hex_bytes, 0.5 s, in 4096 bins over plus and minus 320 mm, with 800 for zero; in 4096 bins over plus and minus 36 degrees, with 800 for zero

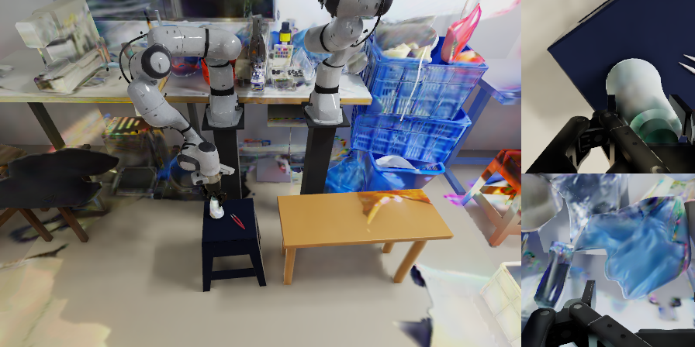R 356 366 1663, -2 88 47, -100 0 -5, 88. L -221 1058 955, 1 100 0, 89 -1 -46, 54. Camera 750, 0 67 74, 100 0 0

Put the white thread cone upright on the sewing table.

8008008008008008000007556ED51A7FE7E99ADD8C
